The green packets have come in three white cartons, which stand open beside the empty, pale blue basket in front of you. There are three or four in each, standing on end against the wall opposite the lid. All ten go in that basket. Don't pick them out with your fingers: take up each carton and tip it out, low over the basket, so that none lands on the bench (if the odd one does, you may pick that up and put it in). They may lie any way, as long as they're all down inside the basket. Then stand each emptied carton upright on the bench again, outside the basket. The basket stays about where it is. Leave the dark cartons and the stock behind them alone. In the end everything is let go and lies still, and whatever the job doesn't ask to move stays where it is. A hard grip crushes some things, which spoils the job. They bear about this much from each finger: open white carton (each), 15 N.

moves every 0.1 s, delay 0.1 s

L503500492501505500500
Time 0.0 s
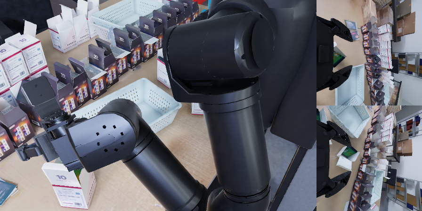C541 R530635515425560528534499594093e620624437 L433636378449560562577499564093e536623317

L507500484501510500500
L514503466500515499500
L521503457501521498500
L524512451502521497500e513474461
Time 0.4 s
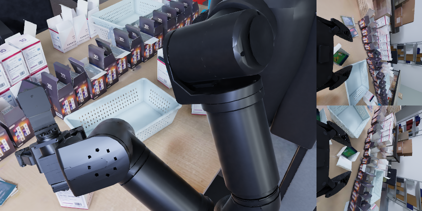C541 R530635515425560528534499594093e620624437 L439635372464557574589497546093e539620311

L526520454504520496500e511475465
L519537465505519497500
L509549476505518500500
L501556488505517502500
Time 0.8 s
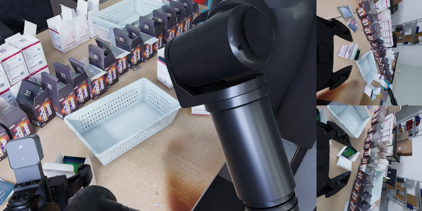C541 R530635515425560528534499594093e620624437 L448645358490552585598494516093e540613300

L494557496505517503500e458502495
L492548501503514503500e456500496
L492539502501511502500
L494524505501507501500
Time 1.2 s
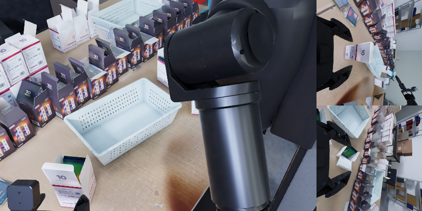C541 R530635515425560528534499594093e620624437 L446666356508547588600499492093e526614299

L496515505501504501500
L498507503e490497497
L500503501e495495494
L501501499
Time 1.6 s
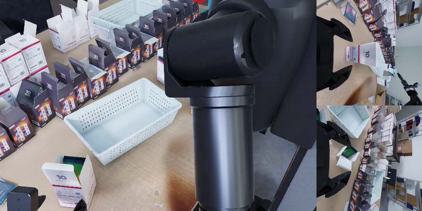C541 R530635515425560528534499594093e620624437 L444670358510546588599501488093e519614300

hold
hold
hold
L502504504
L504509508
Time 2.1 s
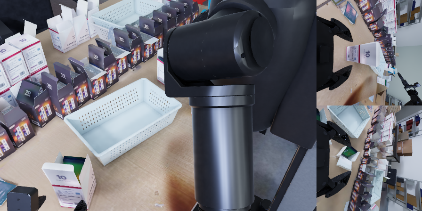C541 R530635515425560528534499594093e620624437 L445670358510547588599500488093e519614300

L505512516
L504513522
L503512524e498504506
L503511523e498503505
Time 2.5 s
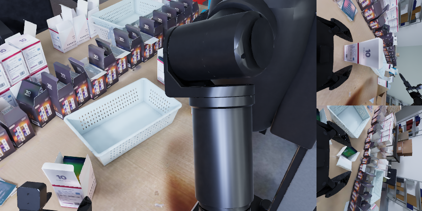C541 R530635515425560528534499594093e620624437 L446675365510547588599501489093e520616302

L503508516
L502505511
L501503506500500499495
L500501503500500499495
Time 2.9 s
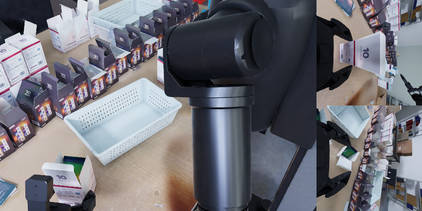C541 R530635515425560528534499594093e620624437 L447678370511547588599500488092e519616303

L500500501500500500493
L500500501500500500493
L500500500500500500493
L500500500500500500493
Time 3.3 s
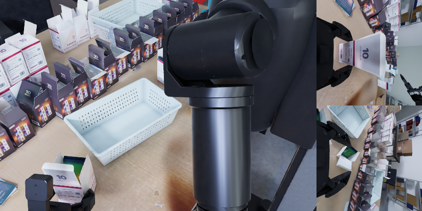C541 R530635515425560528534499594093e620624437 L447678370511547588599500488084e519617303

L500500500500500500493
L500500500500500500493
L500500501500500500493
L500500501500500500493
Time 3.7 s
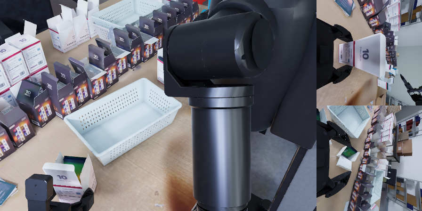C541 R530635515425560528534499594093e620624437 L447678370510547588599500488079e519617303

L500500500500500500495
L500500500500500500495
L500500500500500500506
L500500500
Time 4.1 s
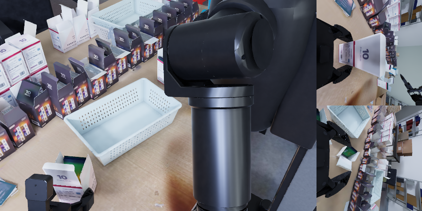C541 R530635515425560528534499594093e620624437 L447678370510547588599500488078e519616303

hold
hold
L500494501499501502500
L499488502499501504500
L495481505499502511500
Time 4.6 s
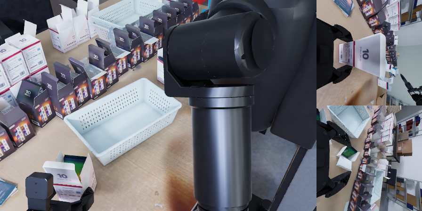C541 R530635515425560528534499594093e620624437 L447676370510547588599501488078e520616303

L493477508499502516500
L491474515499503522500
L490475518499505526500
L491475522500506527500
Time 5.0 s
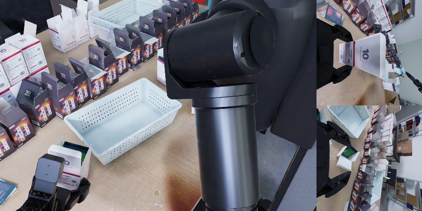C541 R530635515425560528534499594093e620624437 L442666376499551586593532482078e523616302

L490478524500505526500
L491480527501506526500
L492479529501507526500
L493481531502507525500
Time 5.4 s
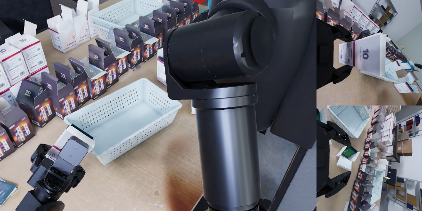C541 R530635515425560528534499594093e620624437 L438658386487549587572564475078e524617304

L493482533502508525500
L496488525502506519500
L497490518502504512500
L499496509501502505500
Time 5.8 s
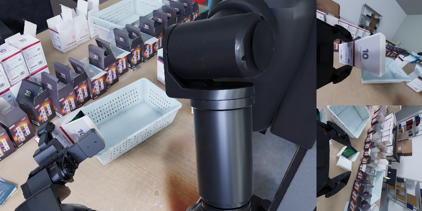C541 R530635515425560528534499594093e620624437 L437653396482543589549582471078e522620308

L500497504
hold
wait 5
L499497508500502506500
L498494516501504513500
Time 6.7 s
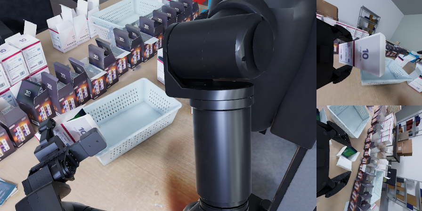C541 R530635515425560528534499594093e620624437 L437653398482541589545584470078e520621310

L499489529502508521500
L500488537502511526500
L502487540503513528500
L504488540503514528500
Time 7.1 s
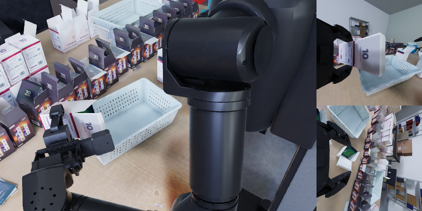C541 R530635515425560528534499594093e620624437 L437649411483532593508595468078e516623315

L508489539503515527500e482500508
L512489538503516527500e483497500
L520496533501517527500
L524497532501518527500
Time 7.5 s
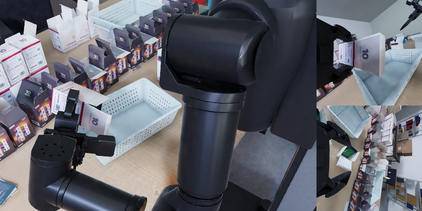C541 R530635515425560528534499594093e620624437 L441647424491524597469592474078e510623318

L529499526500519527500
L533501521499519527500
L534503513500518526500
L535504506502517525500
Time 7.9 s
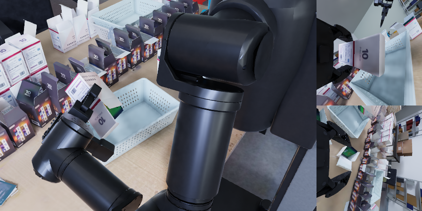C541 R530635515425560528534499594093e620624437 L453646434509523597428568490078e506620314

L523492499508509519500
L513478495514503513500e513495484
L504477494512500508500e510496488
L502482496507500505500
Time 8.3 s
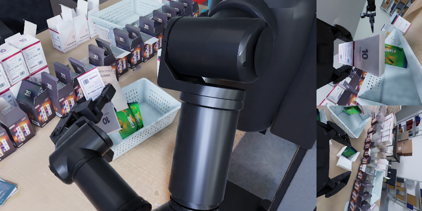C541 R530635515425560528534499594093e620624437 L460639433513510599414551506078e508618309

L500489499503500503500
L499496499
hold
hold
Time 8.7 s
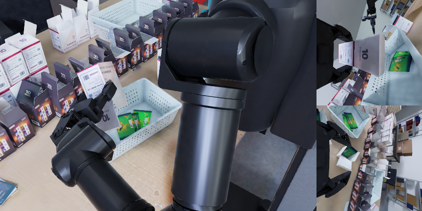C541 R530635515425560528534499594093e620624437 L460636433513507599413549507078e509617308

hold
L497500496499498494500
L495499492498496489500
L489499484497492480500
L486500477496489473500
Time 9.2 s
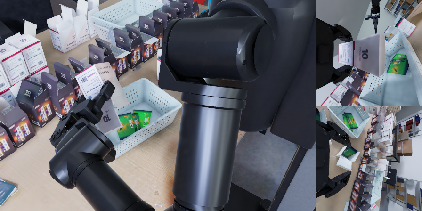C541 R530635515425560528534499594093e620624437 L459637431510508599420560503078e510617307

L484502471495488472500
L483504469495489472500
L482507467495489472500e504494489
L482510465495488472500e503492488
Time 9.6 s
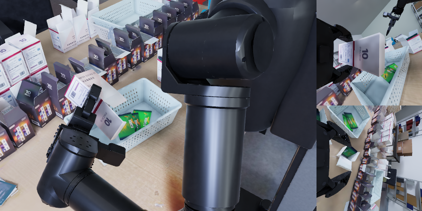C541 R530635515425560528534499594093e620624437 L452637419497514599458590486078e514616303

L484514464495489472500
L485516464495489471500
L486518463494489471500
L488519463494490471500
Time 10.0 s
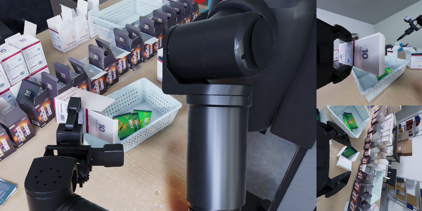C541 R530635515425560528534499594093e620624437 L447642405490524597501597476078e515612298

L490521464495490471500
L492523466495490471500
L496526467494491470500
L497525468494492470500
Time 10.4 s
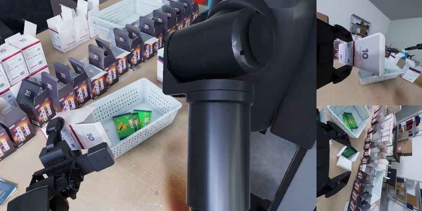C541 R530635515425560528534499594093e620624437 L442650391489534593545585474078e514606292

L499526470495492470500
L501527471495492470500
L504528473495492469500
L505527475495492469500
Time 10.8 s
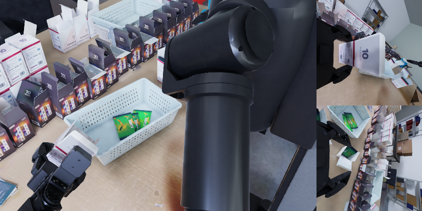C541 R530635515425560528534499594093e620624437 L442659379495543590580555477078e511600287

L507528478496493469500
L508529480497493470500
L509528486497494474500
L509524492498496479500
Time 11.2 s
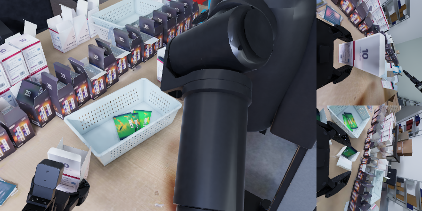C541 R530635515425560528534499594093e620624437 L444669372505547588597520484078e508597286

L506519496499497486500
L504518498500498491500
L503512500500499495500
L501508501
